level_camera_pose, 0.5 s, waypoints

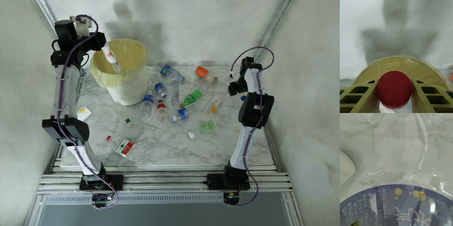R 396 860 648, 8 98 18, 96 -12 26, 50. L -305 526 698, 26 31 91, 96 -18 -22, 28. Camera 963, 1 86 51, 100 -1 0
R599715412508598518596488526050 L424632424526531591596482478028

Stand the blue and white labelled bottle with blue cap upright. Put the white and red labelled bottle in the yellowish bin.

R603722405502600507597497524009 L432645431540540582591494459000
